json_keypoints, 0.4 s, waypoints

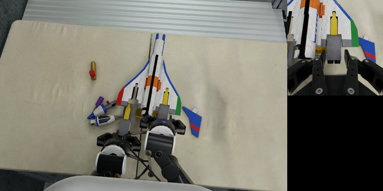R 388 -71 111, 61 -5 -79, -9 -100 0, 42. L 331 60 78, 60 -4 -80, 7 100 0, 34. Camera 98 -28 962, 39 3 -92, 8 -100 0
{"right": {"points": [315.3, -64.1, 206.6, 390.8, -39.6, 111.4, 385.0, -101.7, 111.3]}, "left": {"points": [259.3, 64.4, 174.3, 332.8, 86.4, 78.1, 329.1, 32.7, 78.1]}}

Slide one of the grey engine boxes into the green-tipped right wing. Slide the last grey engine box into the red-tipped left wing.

{"right": {"points": [313.0, -76.7, 220.3, 387.9, -52.0, 124.5, 382.2, -114.8, 124.7]}, "left": {"points": [259.0, 51.7, 179.6, 331.5, 55.9, 83.6, 329.9, 36.0, 83.6]}}
